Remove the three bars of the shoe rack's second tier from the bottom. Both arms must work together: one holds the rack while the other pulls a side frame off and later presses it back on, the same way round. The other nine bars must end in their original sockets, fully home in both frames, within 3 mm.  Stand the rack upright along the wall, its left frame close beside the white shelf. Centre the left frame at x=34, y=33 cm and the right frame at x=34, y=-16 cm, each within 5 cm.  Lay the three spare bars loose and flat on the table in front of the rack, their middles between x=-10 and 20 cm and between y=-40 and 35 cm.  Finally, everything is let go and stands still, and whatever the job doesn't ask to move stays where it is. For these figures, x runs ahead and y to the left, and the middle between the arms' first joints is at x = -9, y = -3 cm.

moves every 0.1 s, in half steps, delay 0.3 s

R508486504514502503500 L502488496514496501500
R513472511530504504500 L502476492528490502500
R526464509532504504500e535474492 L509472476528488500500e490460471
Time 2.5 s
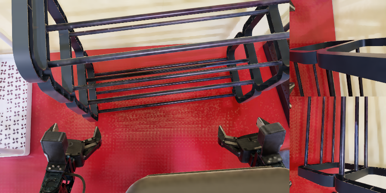C577 R563691275482560578598502521107e585627153 L451688273506556582600500492107e445629147

R533454512530504504500e552478499 L515462475528490500500e473462476
R537444516532502504460 L521454479528492500460
R537444518534504504460 L521454483528490500460
R539444518534506504463e535498512 L519452491530490500463e486496499
R537442520534506506483e545502521 L518452493530490500482e469504508
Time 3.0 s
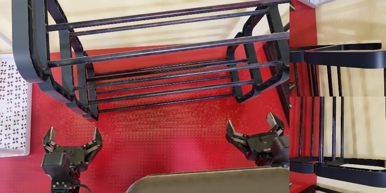C577 R569678280483533593598501518100e590624152 L452676271497530595600503502100e445623142

R531442522532502504495 L524450497530492500494
R533442524532504504500 L524448499532492500500
R523464515520502501500e513512517 L512470501518494499500e491514512
R510490507506502500500e515504511 L504496500e479506509
L504500500
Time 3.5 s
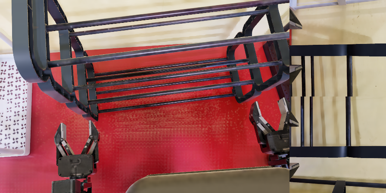C577 R578662285486503599599500514063e595625155 L456661270488502599599501512062e444623142

hold
hold
hold
R497500520 L499500520
R494500536 L496500536
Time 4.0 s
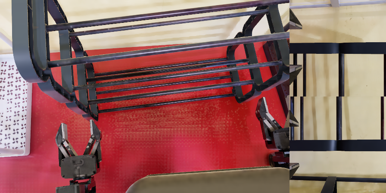C577 R579661286487500599599500513063e597626157 L457661270487500599599501513062e442625144

R494496540 L496496540e460528532
R497496524e521512523 L497496524e452518527
R497496520e523508521 L503496520
R495500520 L501498520
R495500520 L499498522
R497500516 L499498518e477512519
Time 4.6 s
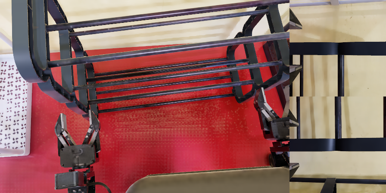C577 R578661292487500599599500513063e599629161 L456661276486500599599501514062e437629148

R499500514 L497498514e473508519
R499500514 L501498514
R499500514 L499500514
R497502514 L499498514
R500502508500500500460 L500500508500500500460
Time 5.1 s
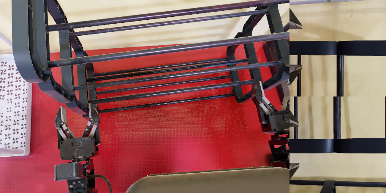C577 R578661296487500599599500513063e600632164 L455661280487500599599501513062e434631152

R500502504500500500460 L500500504500500500460
R500502500500500500460 L500500502500500500460
R500500500500500500467 L500500500500500500467
R498500500500498500478 L502500500500500500478
R498502500500498500478 L500500500500500500478
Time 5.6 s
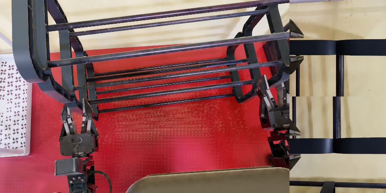C577 R577661298487500599599500513028e600633166 L455661282487500599599501513028e434633153

R498502500500498500478 L500500500500500500478
hold
hold
hold
hold
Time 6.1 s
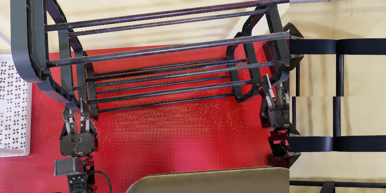C577 R578661298487500599599500513023e600633165 L455661282486500599599501514023e432633154

R488488499500502500490 L490488505
R478476499 L479476511500504500490
R456478500500504500490 L457476524502506500490
R442484501502506500490 L442482533504508500490
R458488502 L459486524
R458490504504504504490e493512510 L459488524504504502490
R450492503502508500490e491516516 L448494531502506500490
R458494502 L459490526
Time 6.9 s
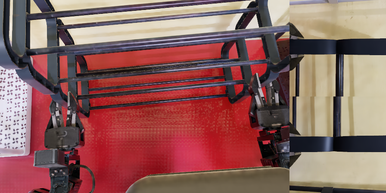C577 R569659298490501599599500510023e597635165 L446659287490501600600500510023e427631155

R472502502 L475500517504502502490
R478514503504504500490 L479514515504504500490
R482510503e505510516 L477510511
R492502502e519502515 L482502505
L470500500
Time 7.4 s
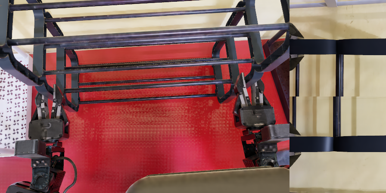C577 R561661299494500600600499506023e595637167 L437661292494500600600500506023e422631158

L456500498
L438494497
R506500500 L430492496
R504500500e512498507 L446490497
R504500500e514498507 L460498498
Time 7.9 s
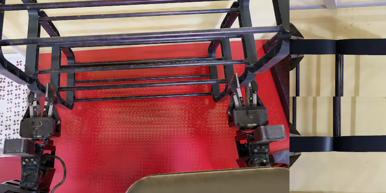C577 R559661299494500600600500506023e596638169 L432661292496500600600499504023e420631160

R502500500500498502490 L466502498
L470506498
R500500500 L476502499
R500500500 L480502499
L482502499
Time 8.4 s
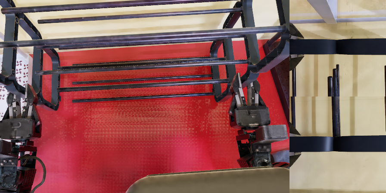C577 R560661299494500600600500506023e598638170 L421660291495500600600500505023e416628159

L486502499
R506500500500500504490 L492502500e506502496
R510500501 L494502500e508502496
R508500500 L496502500
R506500498500500504490 L496502500
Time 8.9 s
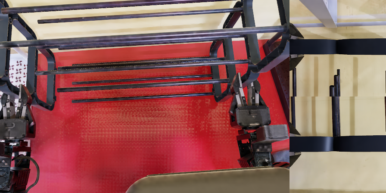C577 R561661299494500600600501506023e598638170 L417661291495499600600500505023e416628160

R508500498 L496502500
R504500498 L496502500
L496502500
hold
hold
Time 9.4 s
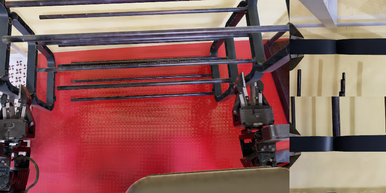C577 R562661299494500600600504506023e599637170 L417661291495499600600500505023e417628159

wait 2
L498502500498500500530
L500502500498500500530
L502500500500500500526
L504496500502500500508
L504496500
L504496500
L504496500
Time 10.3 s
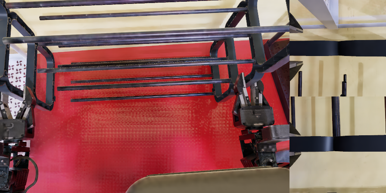C577 R562661299494500600600504506023e599637170 L416661291494500600600501506051e417627158

L504496500
L506496472
L507496442
L505504444
L511504451493494486500
L517500453490490471500
L538502466488488465500
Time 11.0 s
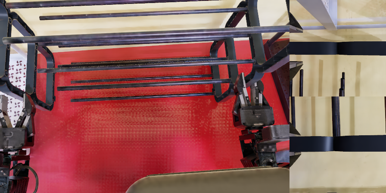C577 R562661299494500600600504506023e599637170 L417661283494500600600500506051e419624154

L555504487488486465500
L564500502490488465500
L564500508490488463500
L564498510490488463500
L565496512490488463500
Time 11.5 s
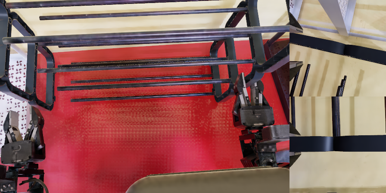C577 R562661299494500600600504506023e599637170 L424662277484512598596477518051e423620148

L563496512490488465500e540528500
L563496512490488465500e542530504
L561496511492486464500
L563494514492486464500
L563496514490486463485
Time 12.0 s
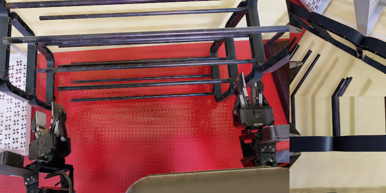C577 R562661299494500600600504506023e599637170 L438664279479529593582453533051e431625148

L563494514492488464485e519536527
L561496513492488464489e510536533
L563498516492488465500
L561500519492486465500
L559506523492486464500e530544544
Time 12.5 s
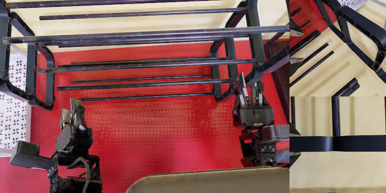C577 R562661299494500600600504506023e599637170 L452666280478546586558435549038e441633151

L546518533490488463500e511546557
L540524540492490465500
L524528543492486467500
L512530541492486469500e503536558
L500518530495490482500e473526551
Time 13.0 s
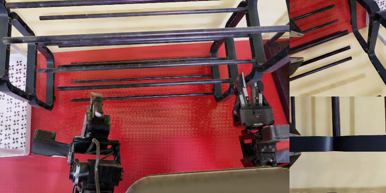C577 R562661299494500600600504506023e599637170 L465670285485560578529427562037e447643161

L501512526497496486500
L505516522495496484500
L497516522497492486500
L497512518497494488500e466512536
L497508514497496490500e450510537
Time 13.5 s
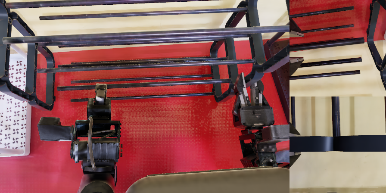C577 R562661299494500600600504506023e599637170 L468677293493569572506428569037e448650172

L501504516
L503506514
L501508510500500498500e475504523
L499508510e468502526
L501504510
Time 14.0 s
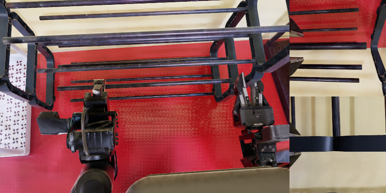C577 R562661299494500600600504506023e599637170 L467680296495571570499430571037e444652178

L504500506
hold
hold
hold
hold
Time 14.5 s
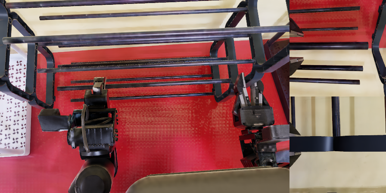C577 R562661299494500600600504506023e599637170 L467681298495571570498430571037e440652182

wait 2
L500500500500498500463
L500500500500498500463
L500500500500500498475
L500500500500500500489
L500500500500500500489
L500498500500500500489
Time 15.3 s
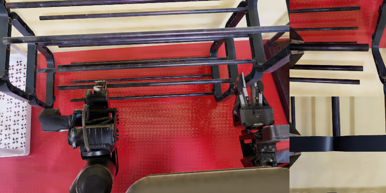C577 R562661299494500600600504506023e599637170 L467681298495571570497430571012e440652182

L490498499
L480500499
L458498498
L440496497e446482491
L458512472494500502490e457478478
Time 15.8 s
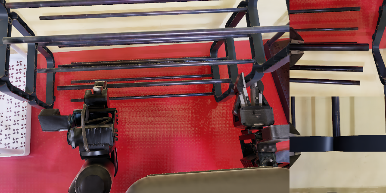C577 R562661299494500600600504506023e599637170 L467681298496571570498430571012e439652181

L481528447488500501490
L498540430482500497490
L499526454488500497490
L498526458488500499490
L499536450486498499490
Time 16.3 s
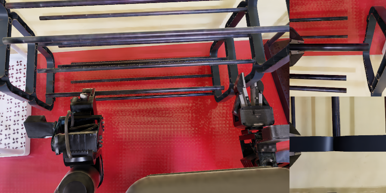C577 R562661299494500600600504506023e599637170 L459686289496576565497435576012e432648176

L501546438482498499490
L502534456488500499490
L502534456488500499490
L503542448484500499490
L506550436482500499490
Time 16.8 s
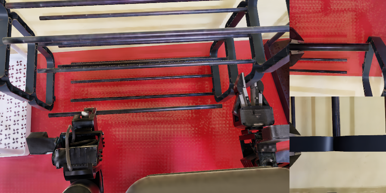C577 R562661299494500600600504506023e599637170 L459693279496582557496443582012e431644170

L502534456488500499490
L503534454486500499490
L503540448484500499490e511488475
L504550436482500499490e512484471
L500534456488500499490
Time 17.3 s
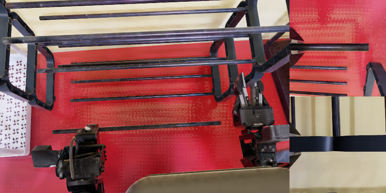C577 R562661299494500600600504506023e599637170 L459703267497588547496453588012e431641165

L500534462488500499490
L500538462488500499490
L500542458486500499490
L502534466488500499490
L503526474492500500490
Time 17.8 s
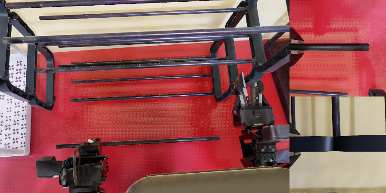C577 R562661299494500600600504506023e599637170 L460712257497593537496463593012e432639161

L503522482492500498490
L503520488490500497490
L500518496492500500490
L500514500494500500490
L500514496494500500490
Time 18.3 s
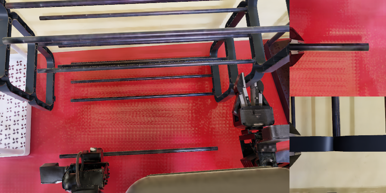C577 R562661299494500600600504506023e599637170 L461719250498596528495472596012e433639161

L500512498494498500490
L500512498494498500490
L500508500
L500504500498500500519
L502502500498500500519
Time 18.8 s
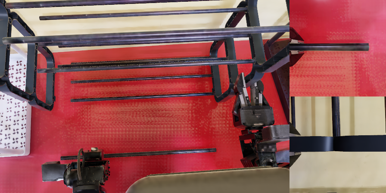C577 R562661299494500600600504506023e599637170 L460723249498598522495478597012e434641163

L502500500500500500516
L502500500500500498505
hold
hold
hold
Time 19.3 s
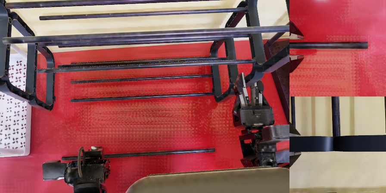C577 R562661299494500600600504506023e599637170 L461724249498598521495479598029e434641163

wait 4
L500478498502500500506
L500456496502500500506
L503428516516500503505
L508410540530500504500
L517410557534502500500
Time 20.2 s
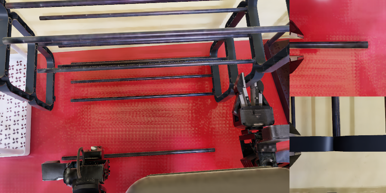C577 R562661299494500600600504506023e599637170 L461721249499598521495479598033e433641163

L518418569532502500500
L516422577534500502500
L517420583536500502500
L518420581534500500500
L517418583534500500500
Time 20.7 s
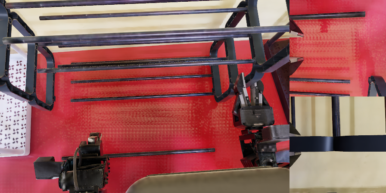C577 R562661299494500600600504506023e599637170 L463698264496587548496452587035e434640161

L517420587536500502500
L517424591536500502500
L513452585530500502500
L508476581526500501500
L504490574522502501500e497524552
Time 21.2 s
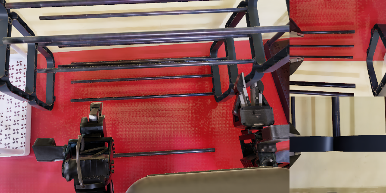C577 R562661299494500600600504506023e599637170 L466680283495571570497429571035e437644167

L500502570514500501500e493522558
L499512562508500502500
L501514554
L500512544
L498508536504500500500
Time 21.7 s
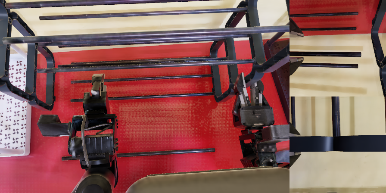C577 R562661299494500600600504506023e599637170 L467676302495556583499417556035e438651179

L498506528e486504531
L499510520e482504531
L501506518
L501506516
L501506514
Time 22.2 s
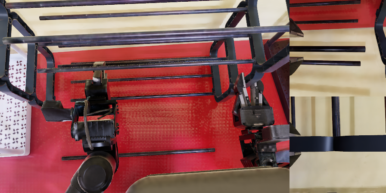C577 R562661299494500600600504506023e599637170 L466679310495554584499416554035e438653187

L501504514
L501504514e491502522
L499504512e487500519
L502502506
hold
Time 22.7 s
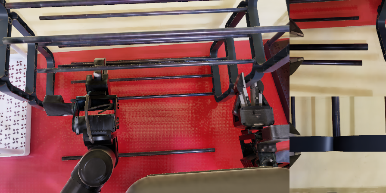C577 R562661299494500600600504506023e599637170 L466681313495554584498416554035e437654191

hold
hold
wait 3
L500500500500500500464
L500500500500500500464
L500500500500500500476
